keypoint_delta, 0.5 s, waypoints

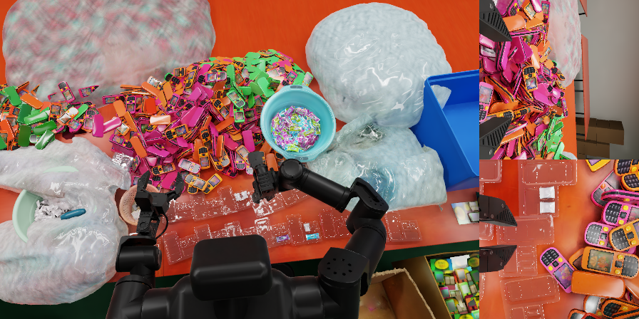R 74 1179 344, 0 100 0, 97 0 25, 31. L -301 1048 422, 5 26 96, 100 1 -5, 108. Camera 1261, -2 92 40, 100 2 0

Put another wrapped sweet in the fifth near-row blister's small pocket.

R431525538502499501492500502
